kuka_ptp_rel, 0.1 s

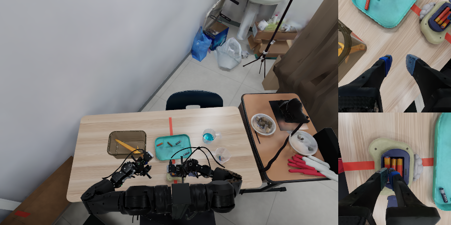R joints 27 32 -70 95 25 26 -48, 194 -9 60, 6 40 -91, 100 -3 5, 0. L joints -11 -70 48 112 -50 -9 34, 232 151 129, 34 -41 -85, -76 -65 0, 24. Camera -109 45 1244, 53 -2 -85, -4 -100 0

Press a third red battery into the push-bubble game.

R: PTP_REL {A1 0.56, A2 -0.23, A3 0.28, A4 0.38, A5 1.09, A6 0.51, A7 -0.65}
R: GRIP(13.4)
L: GRIP(24.2)
